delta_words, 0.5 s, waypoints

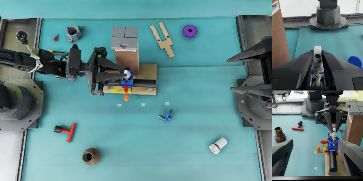R 210 437 156, -98 18 1, 1 0 100, 60. L -53 616 229, 100 -2 -5, -5 3 -100, 9. Camera 784, -2 96 26, 100 2 0

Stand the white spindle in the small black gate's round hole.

R right 0 tipaway 0 open 1 L left 3 down 18 near 2 tipaway 0 close 9
